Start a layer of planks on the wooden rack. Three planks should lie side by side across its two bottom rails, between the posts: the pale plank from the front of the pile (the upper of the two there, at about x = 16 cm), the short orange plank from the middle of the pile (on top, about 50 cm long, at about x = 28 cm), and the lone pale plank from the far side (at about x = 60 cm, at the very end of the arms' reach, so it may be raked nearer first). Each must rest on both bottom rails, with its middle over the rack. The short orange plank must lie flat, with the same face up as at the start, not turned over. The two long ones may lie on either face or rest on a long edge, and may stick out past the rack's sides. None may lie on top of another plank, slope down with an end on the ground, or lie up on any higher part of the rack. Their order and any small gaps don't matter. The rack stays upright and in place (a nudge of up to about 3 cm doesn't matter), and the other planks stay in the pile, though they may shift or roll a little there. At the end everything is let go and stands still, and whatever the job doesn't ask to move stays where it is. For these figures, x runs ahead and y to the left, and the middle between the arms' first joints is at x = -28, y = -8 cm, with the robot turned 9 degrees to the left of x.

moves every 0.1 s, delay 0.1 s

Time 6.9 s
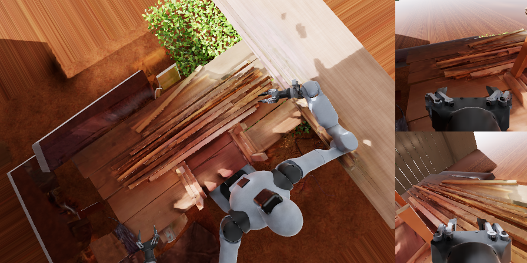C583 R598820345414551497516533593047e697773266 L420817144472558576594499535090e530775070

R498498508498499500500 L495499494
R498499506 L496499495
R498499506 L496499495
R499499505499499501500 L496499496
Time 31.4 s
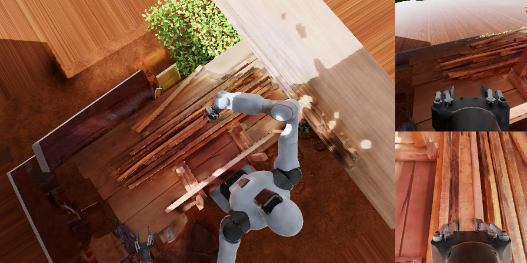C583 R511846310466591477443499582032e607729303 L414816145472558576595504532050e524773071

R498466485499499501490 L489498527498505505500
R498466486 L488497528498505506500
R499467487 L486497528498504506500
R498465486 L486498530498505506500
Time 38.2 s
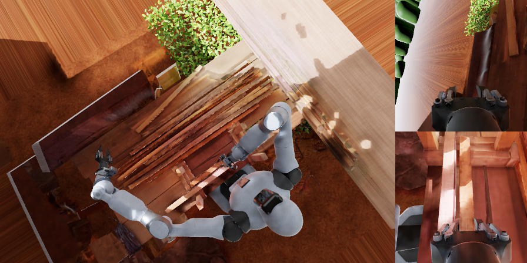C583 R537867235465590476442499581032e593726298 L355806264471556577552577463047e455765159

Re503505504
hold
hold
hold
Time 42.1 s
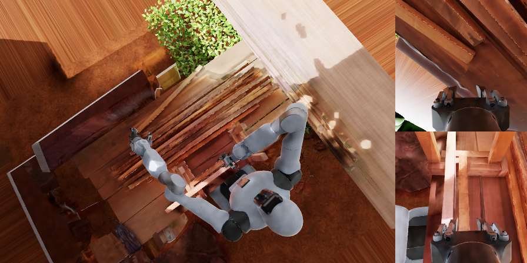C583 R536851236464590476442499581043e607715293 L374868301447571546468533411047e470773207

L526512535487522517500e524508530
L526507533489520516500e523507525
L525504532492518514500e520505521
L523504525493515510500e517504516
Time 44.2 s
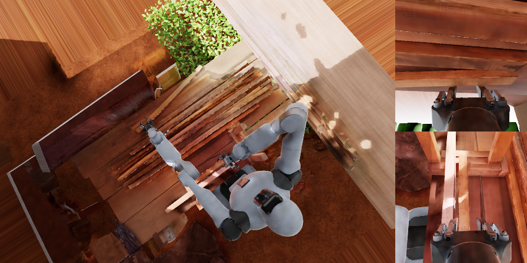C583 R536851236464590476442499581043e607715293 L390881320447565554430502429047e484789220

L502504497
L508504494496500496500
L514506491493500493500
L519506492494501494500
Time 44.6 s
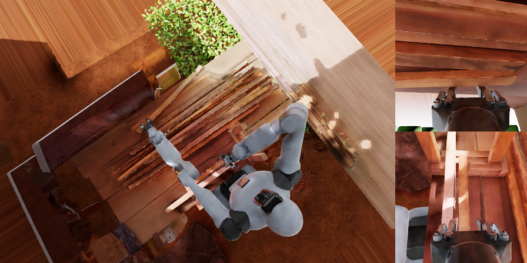C583 R536851236464590476442499581043e607715293 L392881319450570551430502429047e484786220

L522506495495502495500e494477500
L523507503497503496500e497489499
L524508511500502496500
L525508520500503500500
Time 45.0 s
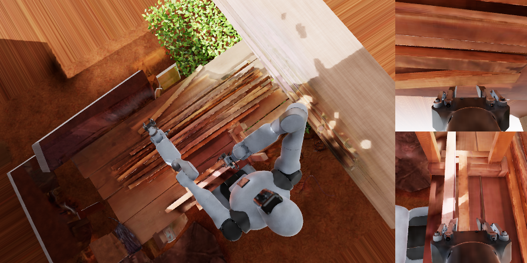C583 R536851236464590476442499581043e607715293 L398881320453573550428502431046e484782221

L527508526501504501500
L526508526502504501500
L522506523503503502500
L522506523504503501500
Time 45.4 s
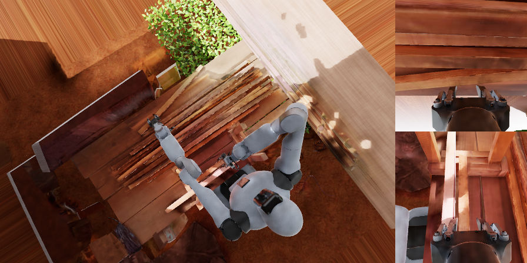C583 R536851236464590476442499581043e607715293 L405881330453569555424499435046e487786223

L522506521504503500500
L513506511
L512506505500500498500
L513506503498501497500
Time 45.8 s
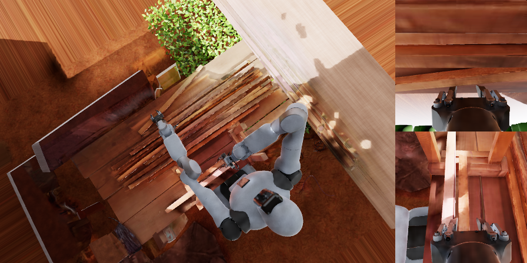C583 R536851236464590476442499581043e607715293 L410881336453566558422500437046e487790222

L517506501496502495500
L517507499495502494500
L516507498495503495500
L514507498496502495500
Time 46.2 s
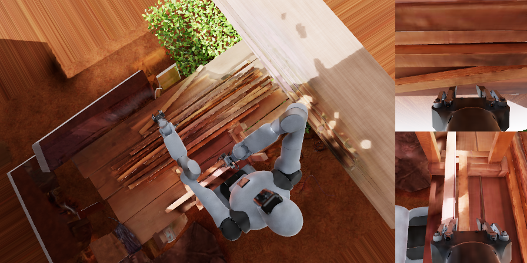C583 R536851236464590476442499581043e607715293 L414881337458571556421501439046e487790222

L513507498496501496500
L513508498496501496500
L513508499497501496500
L513508499497501496500
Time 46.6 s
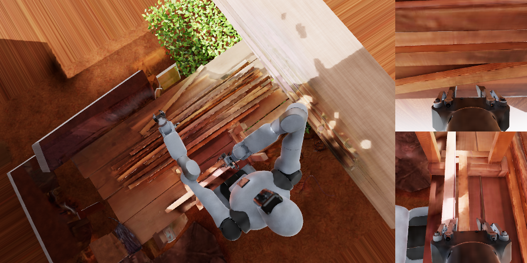C583 R536851236464590476442499581043e607715293 L416881336460575553420500440046e487790222

L513508499497501496500
L511508499498501497500
L508509499498501497500
L507509498
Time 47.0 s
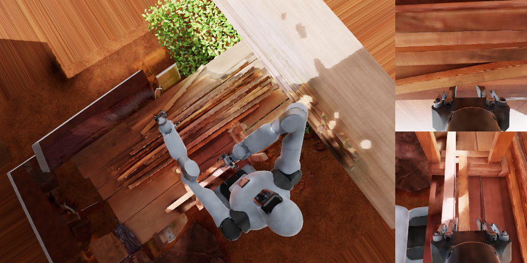C583 R536851236464590476442499581043e607715293 L418881336462576552420501441046e487791222

L507509499
L507508498
L507508498
L506508499
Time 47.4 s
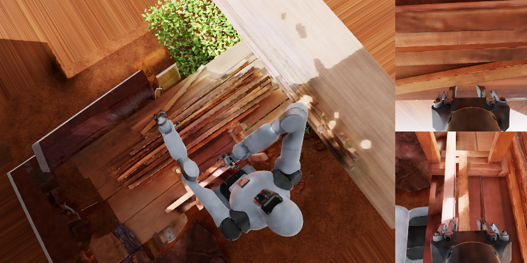C583 R536851236464590476442499581043e607715293 L418881336463577552420501440046e488792222

L505508499
L505508498e500498501
L506507498e500497501
L505507498e500496501
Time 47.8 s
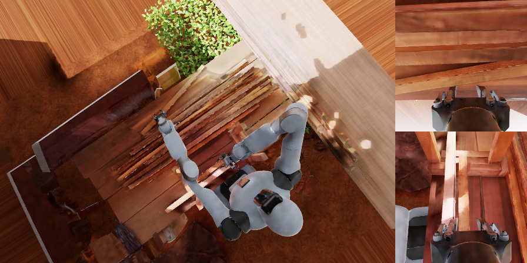C583 R536851236464590476442499581043e607715293 L418881336463577553420503439046e488792222

L504507498498501501500
L504507498
L505507498
L505507498
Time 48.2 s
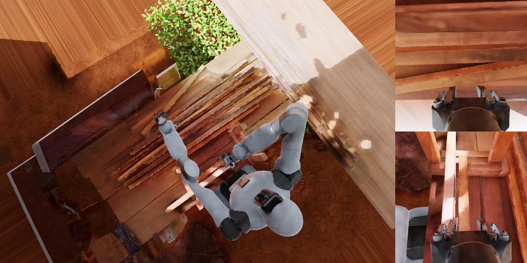C583 R536851236464590476442499581044e607715293 L418881336462576552420502440046e488791222

L505507498
L504507498
L504507498
L505507498
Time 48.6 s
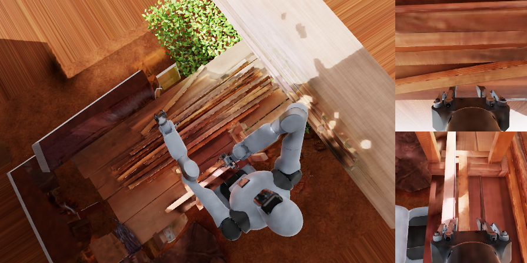C583 R536851236464590476442499581044e607715293 L418881336462576552420502440046e488791222

L505507497
L505507497
L505507498
L504507498
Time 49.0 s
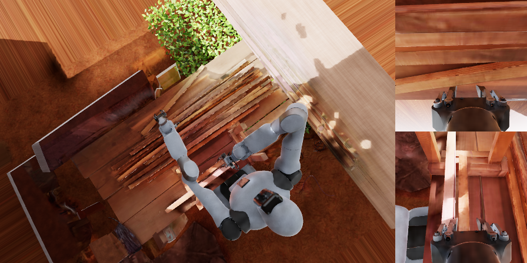C583 R536851236464590476442499581044e607715293 L418881336462576552420502440046e487792222

L504507498
L504507497
L505506497
L505506497
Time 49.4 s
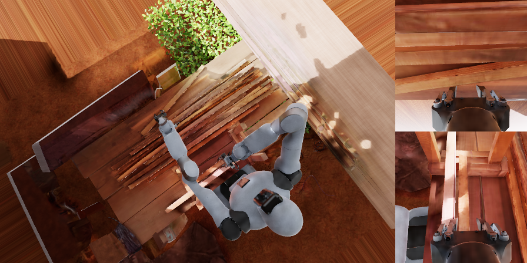C583 R536851236464590476442499581044e607715293 L418881336462576552420502440046e488792222

L504507498
L504507498
L504506498e501499501
L504506497e500498501
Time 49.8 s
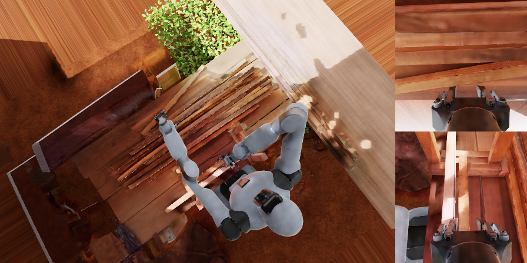C583 R536851236464590476442499581044e607715293 L418881336463576552421503439046e488792222

L504506497497502500500
L504506498
L504506498
L503506498
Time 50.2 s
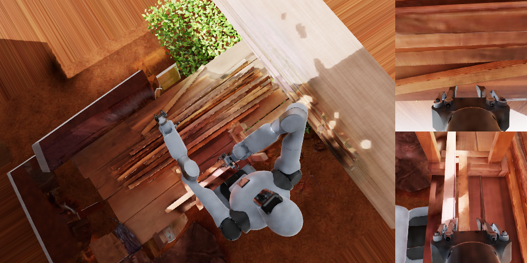C583 R536851236464590476442499581044e607715293 L418881336463577552420501441046e488791222

L503506498
L503506498
L503506498
L503506498
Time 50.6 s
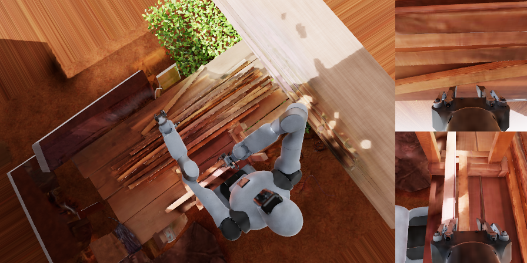C583 R536851236464590476442499581044e607715293 L418881336463577552420502440046e487791221

L506506495498501499500
L509505493497502498500
L509505494497502498500
L508505495496502498500
L508506494496502497500
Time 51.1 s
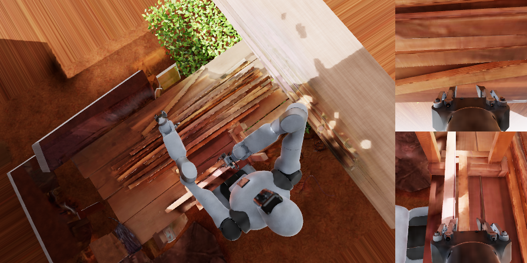C583 R536851236464590476442499581044e607715293 L420881335465579551419502441046e485790220

L508506494496503498500
L507506495497502498500
L507506494497501498500
L507506494497501498500
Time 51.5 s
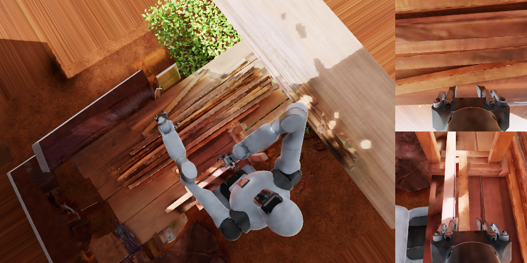C583 R536851236464590476442499581044e607715293 L421881334467581549418502443046e485789220

L508506494496501498500
L506506495497501499500
L505506496
L504506496
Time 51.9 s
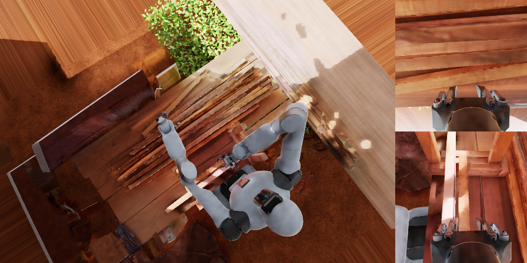C583 R536851236464590476442499581044e607715293 L422881333468582548418502443046e485788220

L504506497
L504506497
L504506497
L504506497
L504506497
L504506497
L504506497
L504506497
L504506497
L504506497
L506506495
L508506493
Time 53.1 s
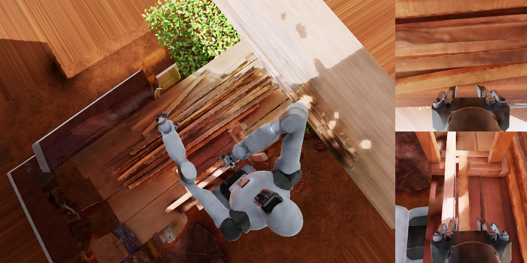C583 R536851236464590476442499581044e607715293 L423881333468582548418501443046e484788219

L508506494
L506506496
L500501501
L494496505
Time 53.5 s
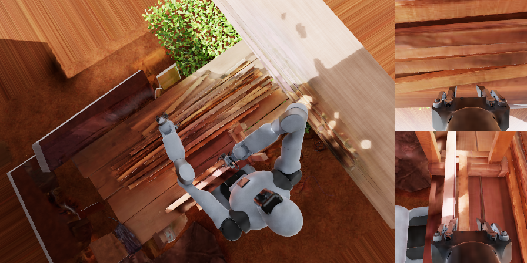C583 R536851236464590476442499581044e607715293 L423881332469582548418502443046e482787218

L493486505500499500500
L490476501501498502500
L487457500503497503500
L486443503504496504500
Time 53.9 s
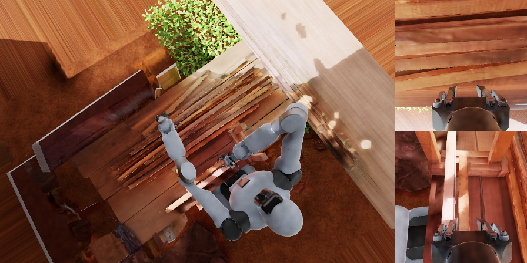C583 R536851236464590476442499581044e607715293 L422876332468583546419501441046e481783218

L484437500505497504500e478457482
L481438496505497504500e479458479
L471452484503497505500
L472465483504498504500
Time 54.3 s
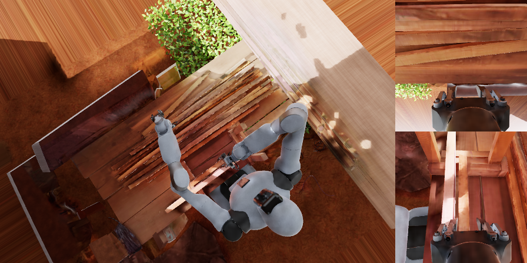C583 R536851236464590476442499581044e607715293 L415856328463579548422501438046e473770210

L474473481503498503500
L482479490502499503500
L480482489503499503500
L476486483503499503500
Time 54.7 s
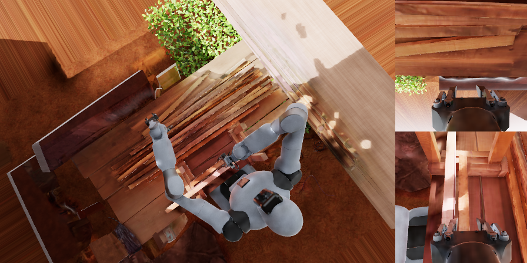C583 R536851236464590476442499581044e607715293 L410852322461578550423502436046e467765202

L467485474502498503500e489487479
L478485487502499502500e495488489
L479484488502499503500
L475485483503499503500
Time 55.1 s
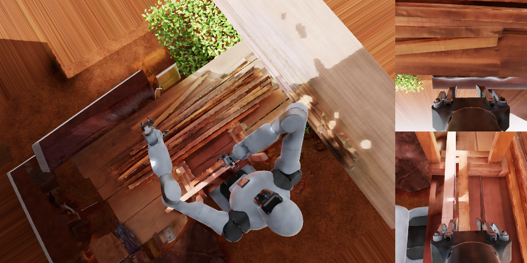C583 R536851236464590476442499581044e607715293 L402851314459577550424502435046e464762196

L467485475503498503500
L477486486502499503500
L480486488502499503500
L477484484502499503500
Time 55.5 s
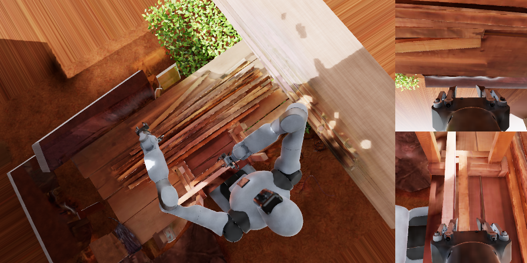C583 R536851236464590476442499581044e607715293 L394850306457575550425502434046e461761189

L467483475502498503500
L477485486502499503500
L479486487503499503500e498492490
L476485483503499503500e497491487
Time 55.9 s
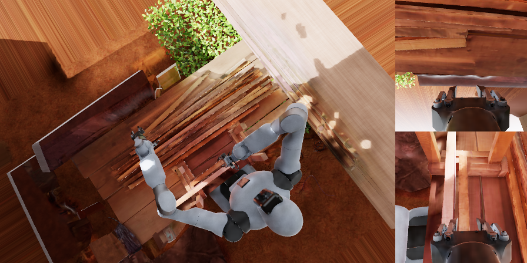C583 R536851236464590476442499581044e607715293 L386848298456574551426502432046e459760183

L466484474502498504500
L476485485502499503500
L478486487502499503500
L474484483502499503500
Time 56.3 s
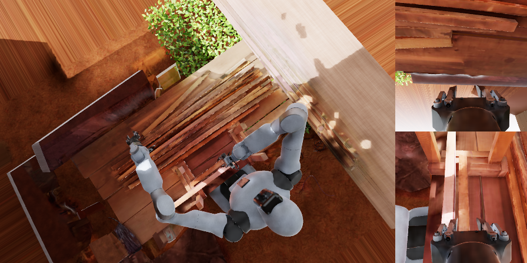C583 R536851236464590476442499581044e607715293 L378847289454573551427502431046e458758179

L466483474502498504500
L476484484502499503500
L478485486502499503500
L474484483503499503500
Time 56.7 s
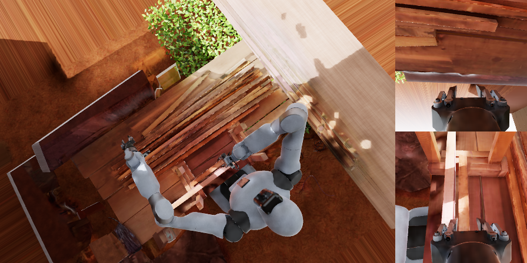C583 R536851236464590476442499581044e607715293 L370846281452572551428502430046e457758174

L466484474503498504500
L475486483502498504500
L478486485501499503500
L475485482502499503500
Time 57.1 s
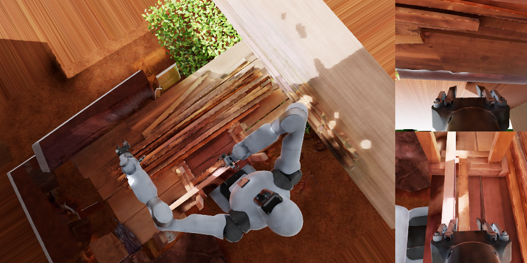C583 R536851236464590476442499581044e607715293 L362844273450570552429502429046e456759170

L466484473502497504500
L476487482501498503500e500497496
L478487485501499503500
L474485481502499503500
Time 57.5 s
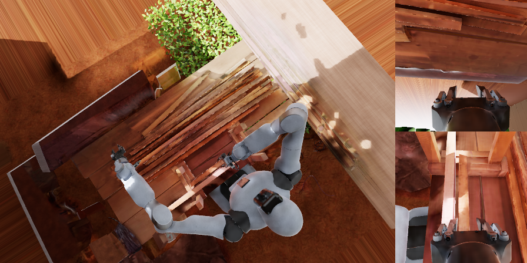C583 R536851236464590476442499581044e607715293 L355843265449569551431502428046e456759168

L468484475502498504500
L476488481501498503500
L481489487501499503500
L483488489502500503500
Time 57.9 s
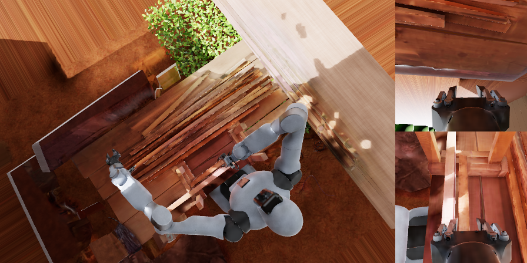C583 R536851236464590476442499581044e607715293 L347841258447567551432503426046e455760166

L482488487501499503500
L483489488
L486489492
L488490494
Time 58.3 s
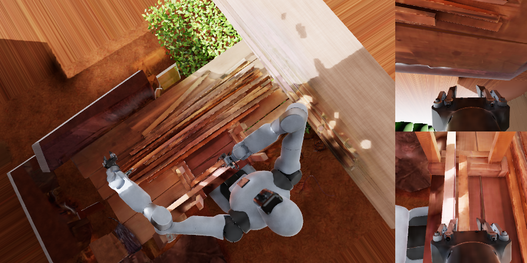C583 R536851236464590476442499581044e607715293 L342840253446566551433502426046e455761166

L490490495
L492491496
L492491496501499502500
L492491496
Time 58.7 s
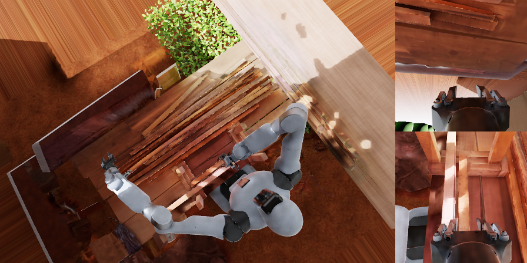C583 R536851236464590476442499581044e607715293 L341840251445566551433502426046e455762166

L491491496
L492490497
L493490498
L495491500
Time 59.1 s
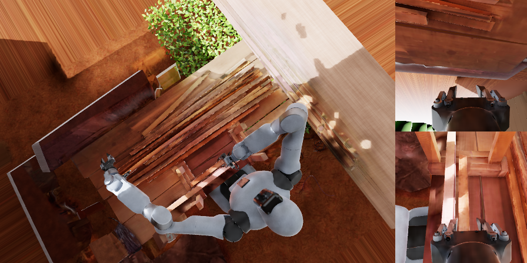C583 R536851236464590476442499581044e607715293 L339840250445566551434503425046e455762166

L495491500
L496492501
L496491501
L497493501
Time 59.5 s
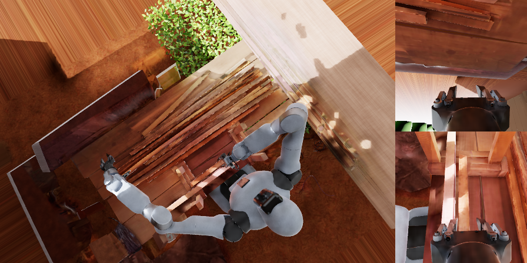C583 R536851236464590476442499581044e607715293 L339839250445566551433502425046e455762166

L497495500
L498497500
hold
hold
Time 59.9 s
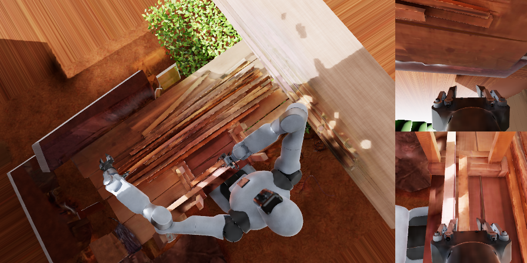C583 R536851236464590476442499581044e607715293 L338838250444565551434502425046e455762166

hold
R497500501e498500500
R491501505e496501501
R481501511501500502500e493504502
R471502518501500504500e490506503
R463503522501500504500e487508504
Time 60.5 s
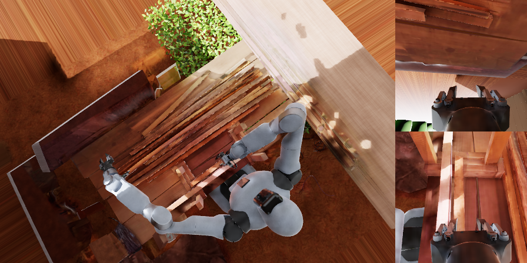C583 R530852240462589476442497581044e605717294 L338837250444565551434502425046e455762166

R455504529501501505500e484511505
R449503535501501506500e483513506
R445504540502500506500e481515506
R442505545503500507500e479518506
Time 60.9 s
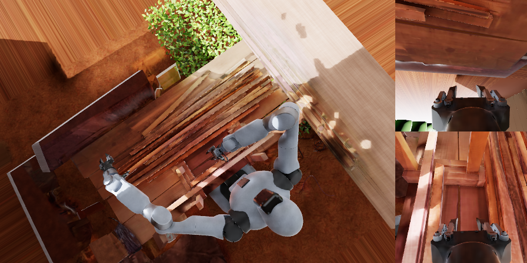C583 R511853252456587477442492581044e598722296 L338837250444565551434502425046e455762166

R440505549504500507500e478520506
R440506553504500507500e477522506
R440506556505500507500e476524505
R443507560506499506500e476526505
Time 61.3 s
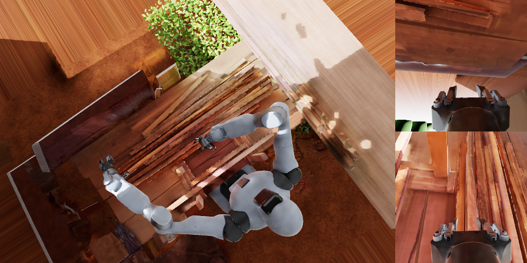C583 R488856272449584481442482580044e590730298 L338837250444565551434502425046e455762166

R446507560506499505500e476528504
R450507563507499505500e477529503
R455508563508499505500e478530502
R460508563508499504500e478531501
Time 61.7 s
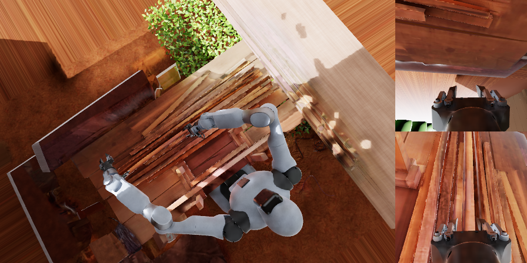C583 R469859296444582488441471576044e581741300 L338837250444565551434502425046e455762166

R465509561508499503500e479532500
R470509561508499502500e480533498
R477509559508500501500e482533497
R482508557509500500500e484532497
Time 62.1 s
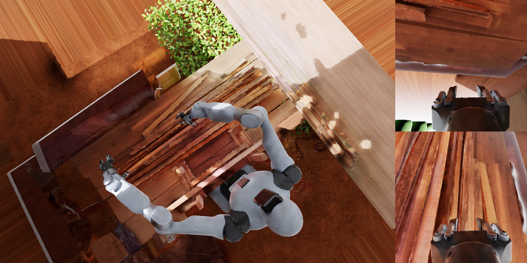C583 R458864319442582495440462571044e573754299 L338837250444565551434502425046e455762166

R487508553508500499500e485531496
R492508548507500499500e486529494
R496508545508501499500e488527494
R501507542507501498500e490525494
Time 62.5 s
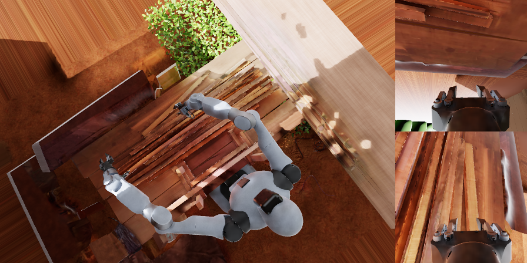C583 R455867339444583504439456566044e567765297 L338837250444565551434502425046e455762166

R503507535506501498500e491523494
R503505531506501498500e492520494
R504505524504501498500e494518495
R503504519503501499500e495515495
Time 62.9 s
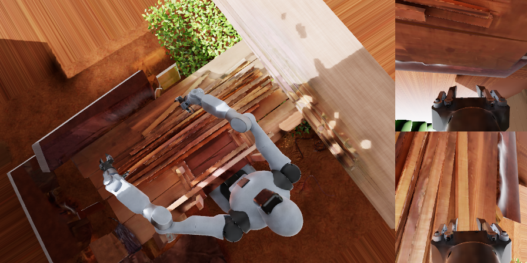C583 R457870351447584511438453563044e565773296 L338837250444565551434502425046e455762166

R503502515e496510497
R502501508502500499500e498506498
R501501503e499503499
hold
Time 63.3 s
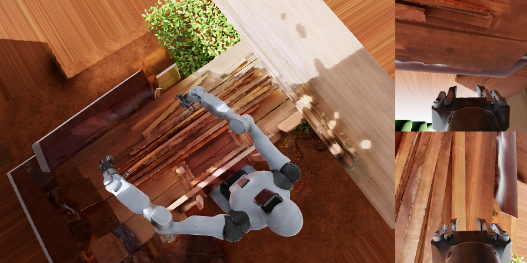C583 R458870355448585513438452562044e564776295 L338837250444565551434502425046e455762166

hold
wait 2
R501505498
R502509497
R504513497
